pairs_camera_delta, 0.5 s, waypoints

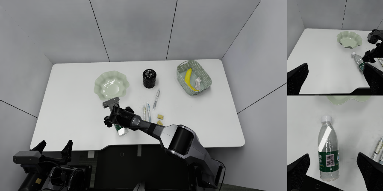R -128 111 821, -12 15 98, 90 -40 18, 86. L -335 186 603, 5 -59 80, 100 -4 -8, 100. Camera 899, -2 -43 -90

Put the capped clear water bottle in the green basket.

R: position x=-15 y=+22 z=+31 rotation rx=+1.0 ry=-1.7 rz=-1.3 grip=-1 | L: position x=+0 y=+0 z=+0
